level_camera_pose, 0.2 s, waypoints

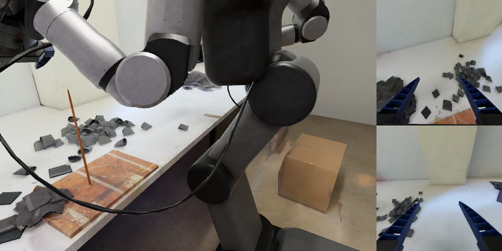R -87 128 992, -93 21 30, 32 9 94, 102. L -431 87 564, -58 57 58, 72 3 69, 102. Camera 352, 0 39 92, 100 0 0
R478532498407521530532509594102 L392522391442557558572503569102

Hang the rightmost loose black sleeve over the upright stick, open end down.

R476539493410529531535509593102
